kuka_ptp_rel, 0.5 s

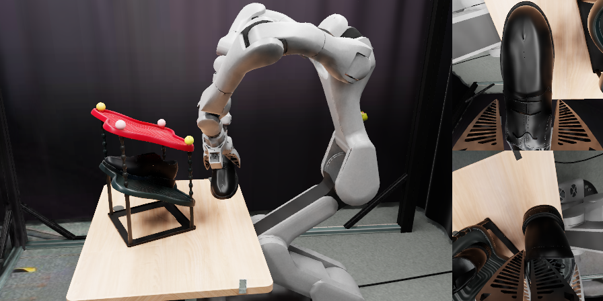R joints 59 -59 -138 -135 -101 50 -10, 397 -138 228, 14 24 -96, -97 24 -8, 9. L joints -45 24 147 -108 99 3 28, 366 -82 197, -19 -62 -76, 98 -18 -10, 109. Camera 504 1446 816, -9 -94 -34, -100 10 0

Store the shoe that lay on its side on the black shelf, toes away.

R: PTP_REL {A1 -0.03, A2 0.00, A3 0.02, A4 0.07, A5 0.12, A6 0.08, A7 0.07}
R: GRIP(0.0)
L: PTP_REL {A1 -7.23, A2 5.76, A3 3.24, A4 -3.14, A5 1.17, A6 0.22, A7 5.43}
L: GRIP(111.9)
